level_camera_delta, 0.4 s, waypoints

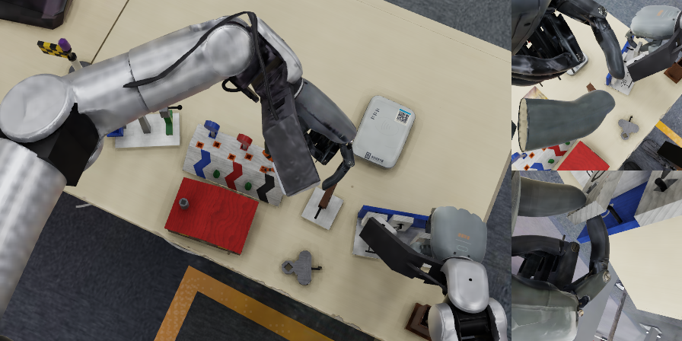R 292 1139 215, -3 99 -10, -5 10 99, 3, tips -22 156 33, -9 159 81, -19 121 31, -40 123 35, -59 115 34. L 78 865 234, -19 72 -67, -97 -25 0, 19, tips 45 -121 83, 40 -147 118, 16 -111 61, -1 -116 67, -23 -112 66. Camera 1228, 0 96 28, 100 0 0

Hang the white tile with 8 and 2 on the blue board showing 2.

R499500505491501501497t499500500i500501500r500500500 L500500500500500500506t500500500i500500500
